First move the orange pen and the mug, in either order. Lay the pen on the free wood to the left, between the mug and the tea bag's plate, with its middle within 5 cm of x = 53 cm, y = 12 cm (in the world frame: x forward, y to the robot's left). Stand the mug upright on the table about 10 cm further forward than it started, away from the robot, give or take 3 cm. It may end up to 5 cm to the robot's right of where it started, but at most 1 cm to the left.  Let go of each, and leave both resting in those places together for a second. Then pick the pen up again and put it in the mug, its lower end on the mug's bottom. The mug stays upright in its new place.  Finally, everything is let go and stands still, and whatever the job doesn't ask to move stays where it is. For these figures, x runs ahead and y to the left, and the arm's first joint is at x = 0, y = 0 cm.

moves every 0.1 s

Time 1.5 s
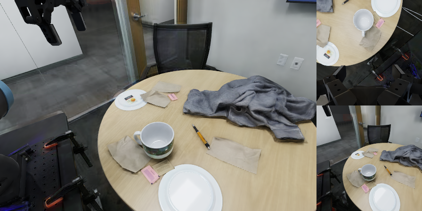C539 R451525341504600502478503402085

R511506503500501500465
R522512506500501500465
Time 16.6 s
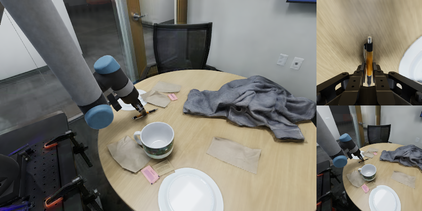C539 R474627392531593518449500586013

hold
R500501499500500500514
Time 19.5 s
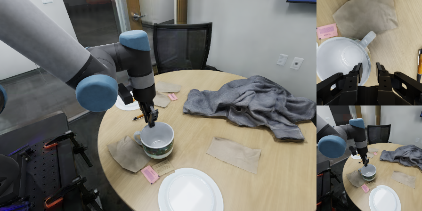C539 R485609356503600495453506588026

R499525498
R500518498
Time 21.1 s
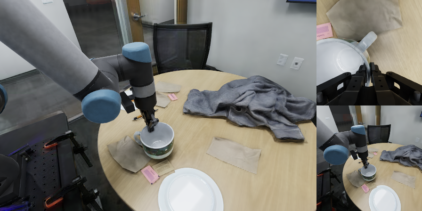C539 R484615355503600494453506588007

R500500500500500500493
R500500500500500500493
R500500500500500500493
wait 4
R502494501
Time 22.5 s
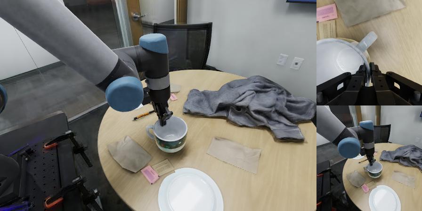C539 R498611359503600494453506588007

R538499514
R529499511
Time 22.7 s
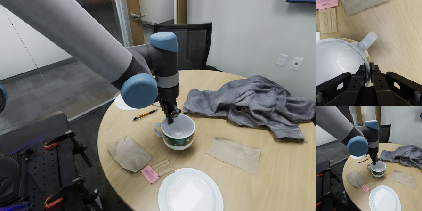C539 R505612361503600494453506588007

R522498509
R511498506
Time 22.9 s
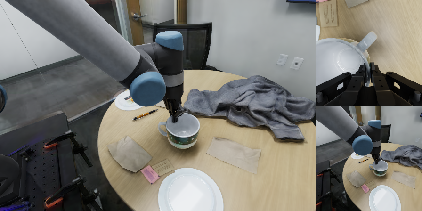C539 R508612362503600494453506588007

R505499504
R501499503
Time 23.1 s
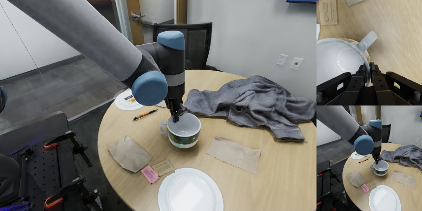C539 R508612363503600494453506588007

R501498502
R501498502
R501498502
R501498502
R501498501
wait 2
R501504500
R501509500
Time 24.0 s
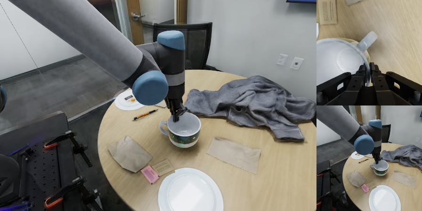C539 R509612363503600494453506588007

R500511500
R499510500
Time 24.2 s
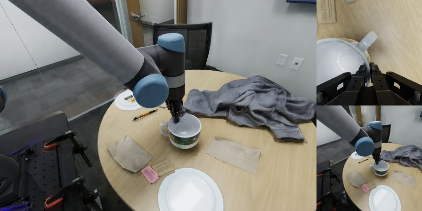C539 R509614363503600495453506588007

R499507500
R499505500
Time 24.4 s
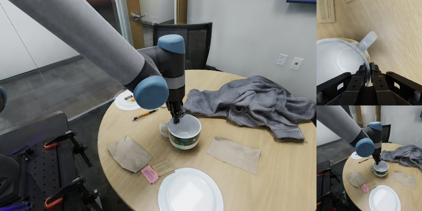C539 R509614363503600495453506588007

R498503499
R498503499
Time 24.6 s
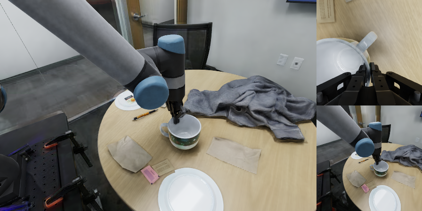C539 R509615363503600495453506588007

R498503500
hold
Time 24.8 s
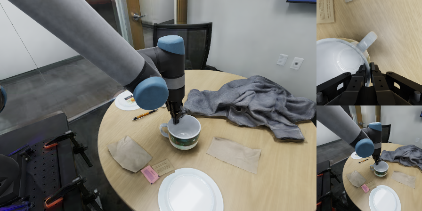C539 R509615363503600495453506588007

hold
hold
hold
